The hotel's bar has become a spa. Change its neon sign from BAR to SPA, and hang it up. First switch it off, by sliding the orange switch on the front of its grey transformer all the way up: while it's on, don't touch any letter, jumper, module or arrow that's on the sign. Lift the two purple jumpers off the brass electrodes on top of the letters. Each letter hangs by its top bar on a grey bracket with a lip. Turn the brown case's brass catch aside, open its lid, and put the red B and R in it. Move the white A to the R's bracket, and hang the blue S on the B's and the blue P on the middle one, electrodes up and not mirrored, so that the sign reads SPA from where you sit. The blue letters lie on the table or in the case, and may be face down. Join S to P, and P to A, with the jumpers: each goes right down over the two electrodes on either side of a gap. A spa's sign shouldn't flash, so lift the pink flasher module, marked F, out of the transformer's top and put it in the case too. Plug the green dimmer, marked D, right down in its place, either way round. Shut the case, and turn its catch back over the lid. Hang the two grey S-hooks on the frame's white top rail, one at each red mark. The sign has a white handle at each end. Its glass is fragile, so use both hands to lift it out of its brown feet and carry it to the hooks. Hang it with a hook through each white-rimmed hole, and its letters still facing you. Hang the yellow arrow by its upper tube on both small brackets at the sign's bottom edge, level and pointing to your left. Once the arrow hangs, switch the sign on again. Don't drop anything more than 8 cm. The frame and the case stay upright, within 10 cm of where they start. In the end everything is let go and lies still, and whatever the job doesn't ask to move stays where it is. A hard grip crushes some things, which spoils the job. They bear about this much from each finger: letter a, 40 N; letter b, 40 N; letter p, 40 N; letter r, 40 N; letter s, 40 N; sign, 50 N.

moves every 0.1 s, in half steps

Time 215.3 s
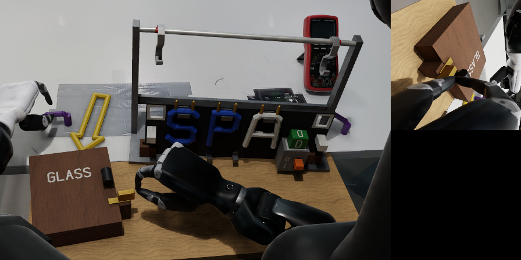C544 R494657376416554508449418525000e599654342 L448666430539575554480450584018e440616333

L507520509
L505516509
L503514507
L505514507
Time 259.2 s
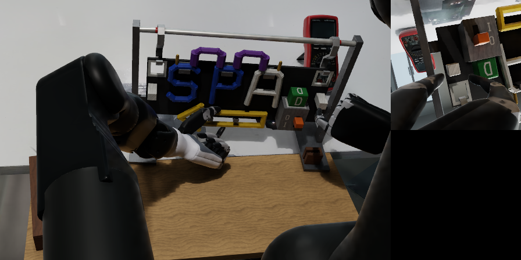C544 R580643418473534590405479479031e654630338 L532663427563484576531595495043e479596361

L499508496
L499508496
L499508496
L499508496
L498504498
hold
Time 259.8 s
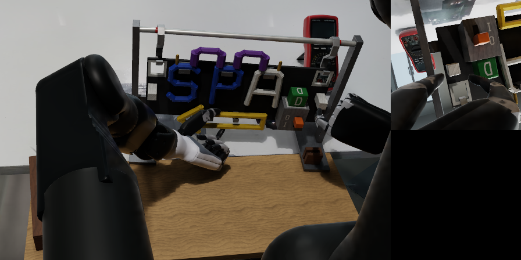C544 R580643418473534590405479479031e654630338 L532663426563484576531595494042e479597361

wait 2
R486512486509508491500 L498502502502500500526
R470526471518516485500 L496504501502500502526
R444542455520518485500 L496506499500500500521
R430552451520518485500 L500502500500500500505
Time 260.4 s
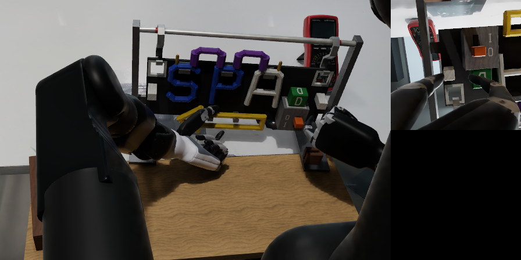C544 R575648415489522597401494491031e651636336 L532664427564484576530595494058e478597361

R442542471514512488500 L501500490
R457528492509508493500 L503496480
R483510506507506497500 L503494456
R493506503 L496484447
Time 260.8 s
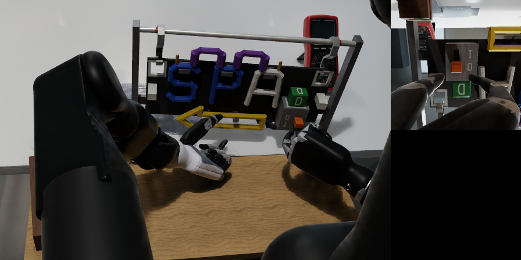C544 R569652413495517598400499495031e645642335 L533665420564485575530595493058e477595360

L493488452489490482500
L493492467475480464500
L494492475466472455500
L492498471461470452500
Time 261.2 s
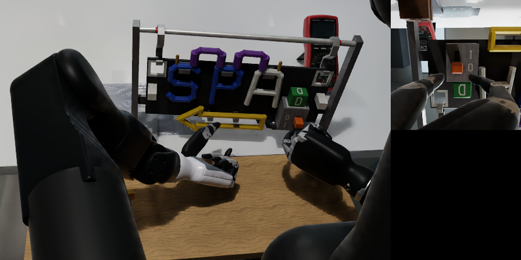C544 R569652413496517599400499496031e645642335 L534663413550486586552583483058e471595358

L492494471459470449500
L492494473459470451500
L492494474456470453500e436546466
L494494475456472453500e433554460
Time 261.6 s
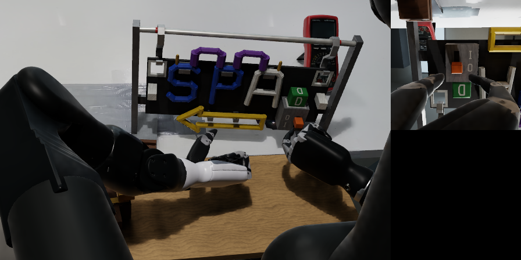C544 R569652413496516599400499496031e645643335 L534661408529500596581554475058e463601354

L487496478455470451500
L489498478454472453500
L495492479456476453500e457548461
L493492479456476453500e456556455
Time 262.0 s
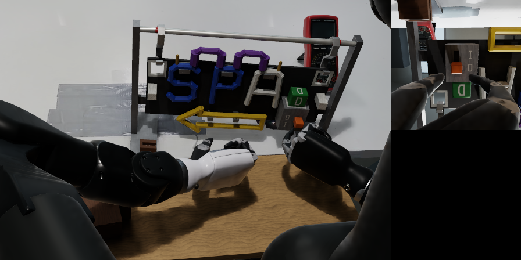C544 R569652413496516599400499496031e645643335 L534659404516523596597516480058e455609348

L487498480453474451500
L489498480455476451500
L492494483459478451500e472558455
L494494483459478451500e475568448
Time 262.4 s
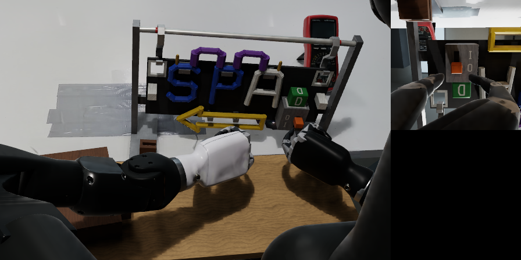C544 R569652413496516599400499496031e645643335 L534658401514548587598478497058e450619341

L490500482455476449500
L490500482457478447500
L494494485461478448500e494570445
L494496485464478446500e501580437
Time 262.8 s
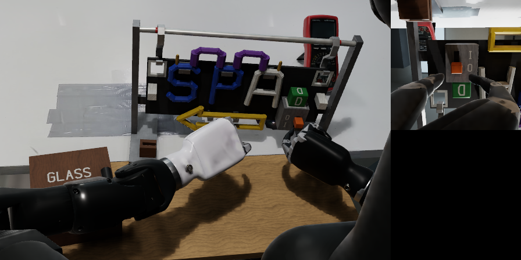C544 R569652413496516599400499496031e645643335 L533656399522564573582447522058e448631332

L499500482462478442500
L503502480464478442500
L502496484470476443500e534588432
L502496484472474441500e548598422
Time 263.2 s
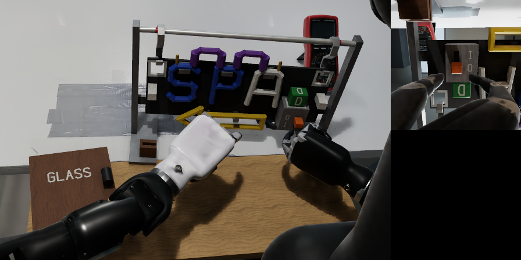C544 R569652413496516599400499496031e645643335 L533654397538567564551427546058e452645321

L503504482474476446500
L502510484477478454500
L501504490485484465500e552558447
L503500492492488474500e554552449
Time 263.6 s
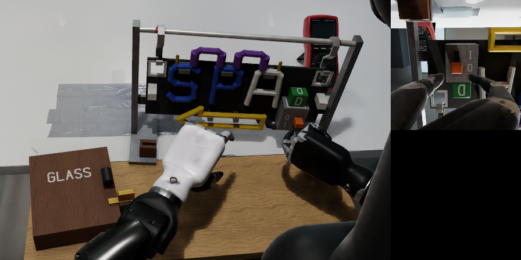C544 R569652413496516599400499496031e645643335 L532654395548562562522423560058e460657311

L503502494494492487500
L503504494495498495500
hold
hold
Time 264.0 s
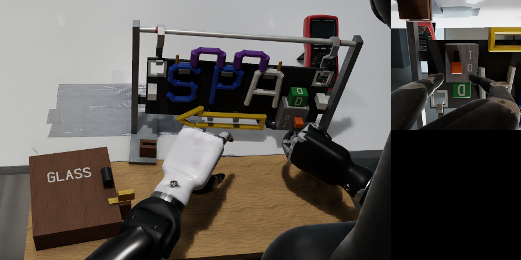C544 R569652413496516599400499496031e645643335 L533655395549561562518424562058e464660308

hold
hold
R498502512
R497504520
R494502523
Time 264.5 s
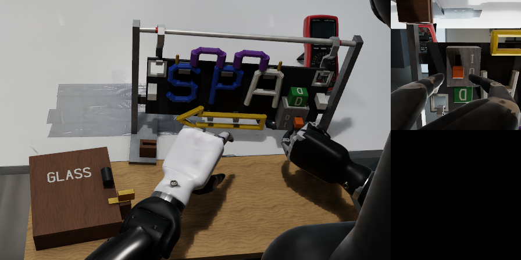C544 R569653415496517599400499496031e644643336 L533654394550562561518424562058e464660308

R493498519
R494498513
R494498513
R496498516
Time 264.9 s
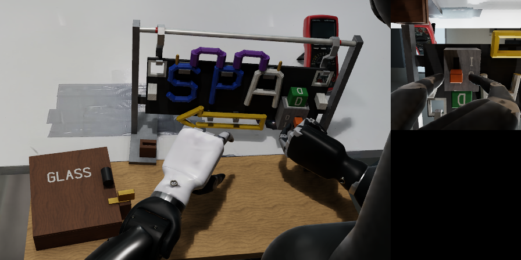C544 R568654418496516599400499496031e642643338 L533654394550562561518424562058e464660308

R498498516
R498498512
R497498508
R497498504
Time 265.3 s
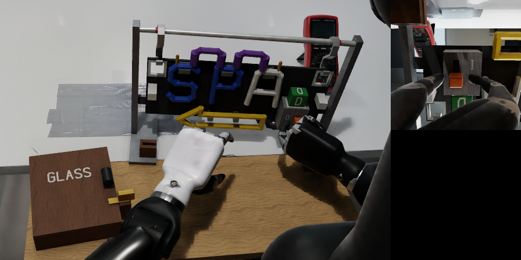C544 R568654420496516599400499496031e641643339 L533655394550562561518424563058e464661308

R498496502
R498496500
hold
R498498500498498502467
R500498500498498500467
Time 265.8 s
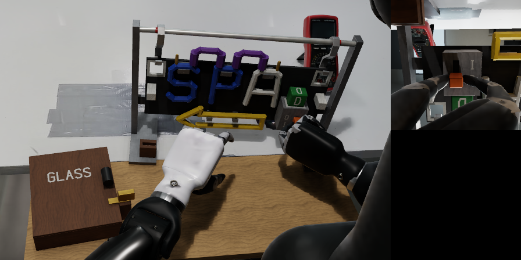C544 R568654420496517598400499496016e641642339 L533655394550562561518424563058e464661308

R500498500500500500489
R500500500500500500489
R502500500500500500489
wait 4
R500510500
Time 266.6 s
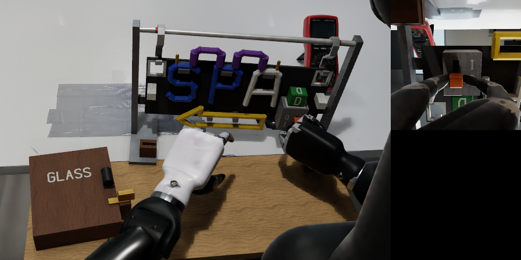C544 R568654420495517598400499496016e641642339 L533655394550562561518424563058e464661308

R500516500
R500518498
R500520500
R500520500
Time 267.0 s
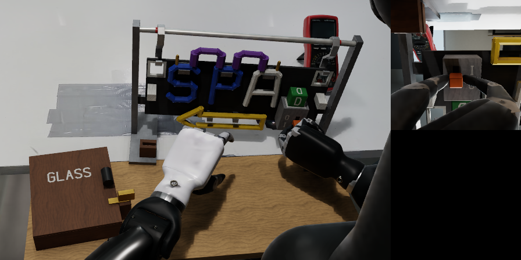C544 R568657420495517598400499495016e641643339 L533655394550562561518424563058e464661308

R500518498
R500518498
R500512500
R498508500
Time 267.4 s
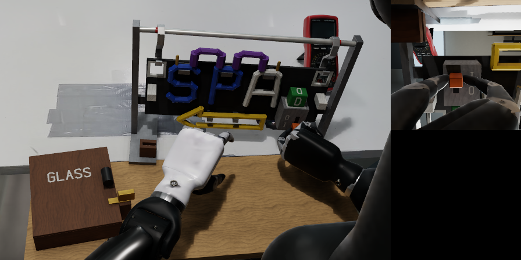C544 R568658420495516599400499495016e640644338 L533655394550562561518424563058e464661308

R500504500
R500504500
R498504500
R498504500
R500504500
hold
R500504500498502500524
R500504500498500500524
R498502498500500500517
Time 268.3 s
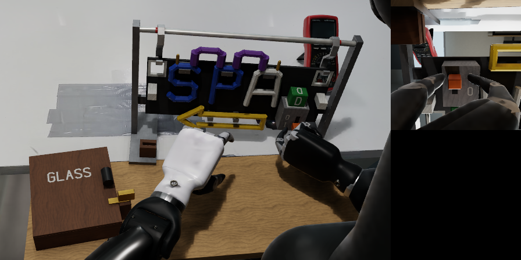C544 R568659420495517598400499495030e640644338 L533655394550562561518424563058e464661308

R500500500500502500505
hold
hold
hold
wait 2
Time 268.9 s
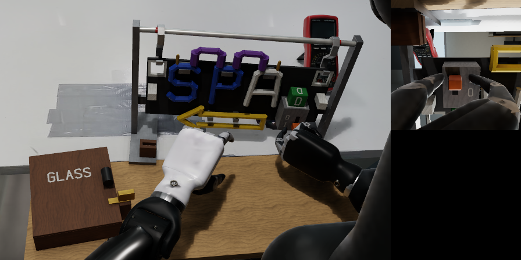C544 R568659420496517598400499496031e640644338 L533655394550562561518424563058e464661308

R501498490
R503494480
R502492458
R507492442
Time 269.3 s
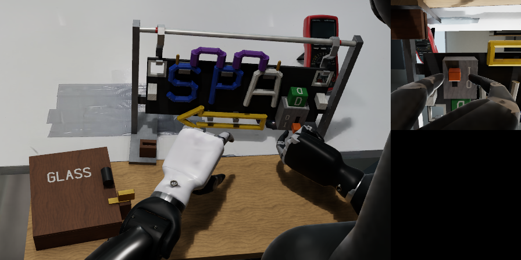C544 R568657415496517599400498496031e642645335 L533655394550562561518424563059e464661308

R506478430
R509466428
R511452439
R511448451
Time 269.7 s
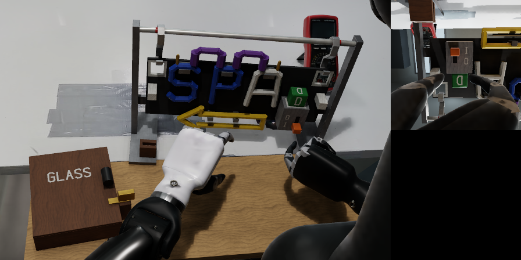C544 R569651403496517598400499496031e648643330 L533655394550562561518424563059e464661308

R509456469
R505466479
R504482488
R503492496
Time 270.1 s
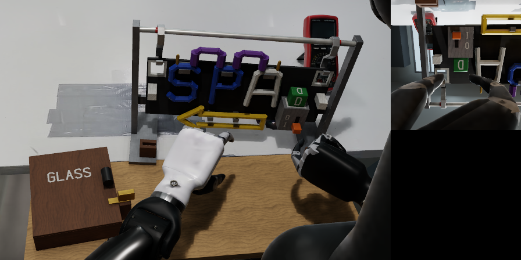C544 R569645399495517598400499496031e651641330 L533655394550562561518424563059e464661308

hold
hold
hold
hold
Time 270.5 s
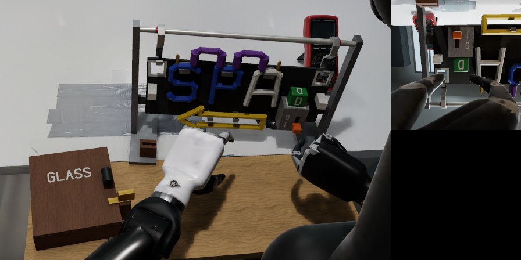C544 R570645399496517598400499496031e651641330 L533655394550562561518424563059e464661308

hold
hold
hold
hold
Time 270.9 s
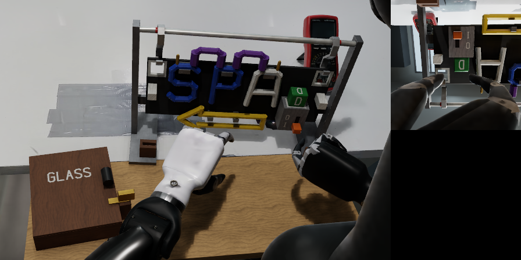C544 R570645399496517598400499496031e651641330 L533655394550562561518424563059e464661308

hold
hold
hold
hold
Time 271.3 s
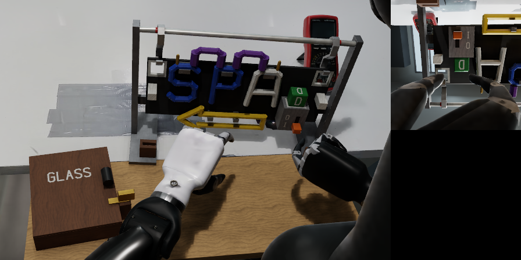C544 R570645399496517598400499496031e651641330 L533655394550562561518424563059e464661308

done
